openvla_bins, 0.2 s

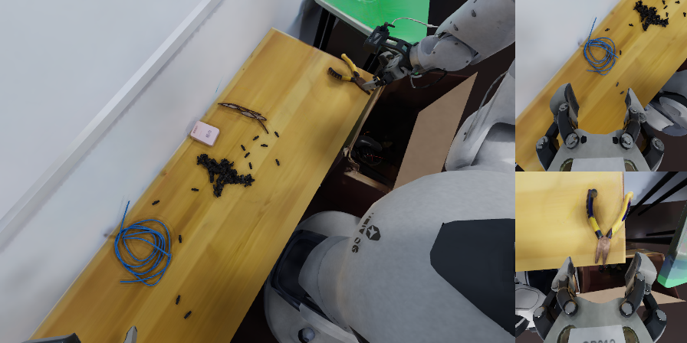R 340 -282 825, -40 -3 92, 60 -76 24, 95. L -260 282 482, -11 -44 89, 99 -15 5, 87. Camera 752, 0 -32 -95

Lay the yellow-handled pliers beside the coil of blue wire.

125 125 132 130 131 149 194 128 128 128 128 128 128 179
